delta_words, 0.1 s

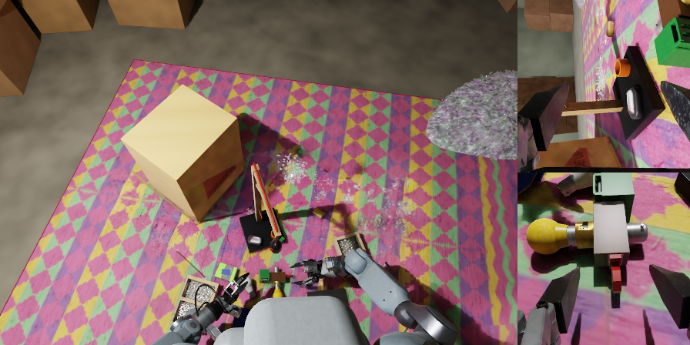R 106 1429 289, -78 62 -3, -4 -1 100, 62. L -78 1339 259, 67 25 69, -11 96 -25, 75. Camera 1476, -2 88 48, 100 2 0

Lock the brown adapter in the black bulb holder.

R left 16 down 12 near 2 tipaway 0 close 1 L right 0 open 1
